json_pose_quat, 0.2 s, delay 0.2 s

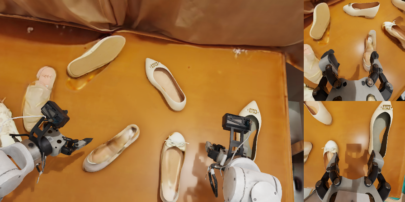R 489 -94 109, 49 28 -83, 36 -93 -10, 93. L 312 303 132, 81 -17 -56, -20 -98 0, 98. Camera 225 -7 911, 32 20 -92, 52 -85 0
{"right": {"position": [0.489, -0.094, 0.109], "rotation": [0.102, -0.942, -0.162, -0.276], "gripper": 0.093}, "left": {"position": [0.312, 0.303, 0.132], "rotation": [0.047, 0.878, -0.091, 0.468], "gripper": 0.098}}

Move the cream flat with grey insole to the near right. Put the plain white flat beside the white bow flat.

{"right": {"position": [0.530, -0.126, 0.112], "rotation": [0.074, -0.950, -0.160, -0.258], "gripper": 0.094}, "left": {"position": [0.312, 0.251, 0.121], "rotation": [0.078, 0.870, -0.145, 0.464], "gripper": 0.097}}
